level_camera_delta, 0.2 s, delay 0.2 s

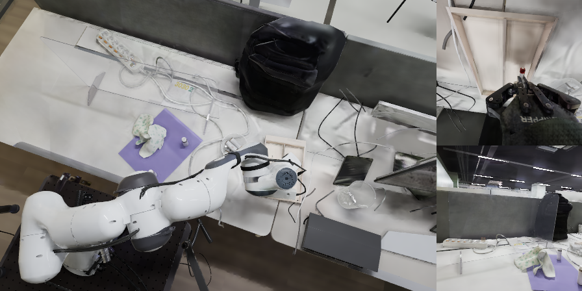R 237 1186 271, 6 95 31, -99 3 10, 9. Camera 1243, 0 95 30, 100 0 0

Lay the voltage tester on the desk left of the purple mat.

R473464497500501504491
